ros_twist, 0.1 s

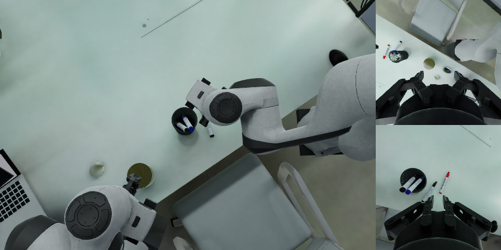R 267 -107 164, 19 -12 -97, 36 -91 18, 26. L 160 250 335, -1 2 -100, -50 87 2, 85. Camera 131 90 1159, 13 -10 -99, -56 -83 1

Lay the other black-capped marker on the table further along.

right_twist: {linear: {x: -0.018, y: 0.181, z: 0.112}, angular: {x: -0.34, y: 0.12, z: 0.61}}
right_gripper: {position: 0.026}
left_twist: {linear: {x: 0.000, y: 0.000, z: 0.000}, angular: {x: 0.00, y: 0.00, z: 0.00}}
left_gripper: {position: 0.085}
